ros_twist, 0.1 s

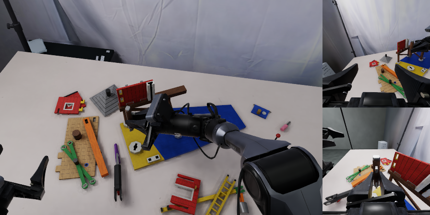R 363 90 161, 13 96 -26, 99 -12 3, 15. L 186 303 215, 99 2 -10, 0 -98 -22, 100. Camera -16 -55 734, 60 10 -79, 16 -99 0

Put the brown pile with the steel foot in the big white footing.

right_twist: {linear: {x: -0.016, y: -0.012, z: -0.088}, angular: {x: 0.01, y: 0.08, z: 0.17}}
right_gripper: {position: 0.000}
left_twist: {linear: {x: 0.000, y: 0.000, z: 0.000}, angular: {x: 0.00, y: 0.00, z: 0.00}}
left_gripper: {position: 0.100}
